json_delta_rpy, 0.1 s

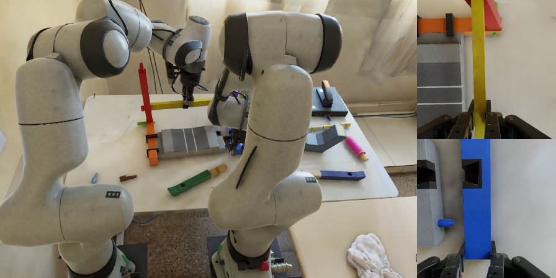R 414 -273 18, 0 0 -100, 6 -100 0, 31. L 582 -74 129, 1 12 -99, 100 6 2, 15. Camera -317 -1 922, 66 -13 -74, -12 -99 7

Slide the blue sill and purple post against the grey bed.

{"right": {"position": {"x": -0.4, "y": 3.9, "z": -0.5}, "grip": 0.00}, "left": {"grip": 0.00}}
